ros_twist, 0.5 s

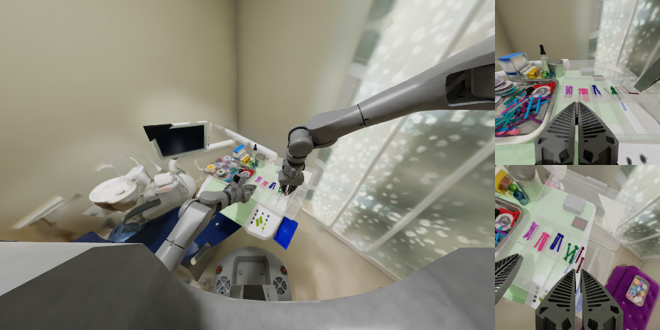R 259 -167 70, 25 -9 -96, -17 -98 5, 12. L 323 -8 34, 72 -52 -47, -58 -81 1, 2. Base. Camera -222 25 586, 81 1 -59, 1 -100 0

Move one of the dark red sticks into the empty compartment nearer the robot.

right_twist: {linear: {x: 0.021, y: -0.012, z: 0.005}, angular: {x: 0.03, y: -0.18, z: -0.65}}
right_gripper: {position: 0.013}
left_twist: {linear: {x: 0.000, y: 0.000, z: 0.000}, angular: {x: 0.00, y: 0.00, z: 0.00}}
left_gripper: {position: 0.000}
cmd_vel: {linear: {x: 0.000, y: 0.000}, angular: {z: 0.000}}
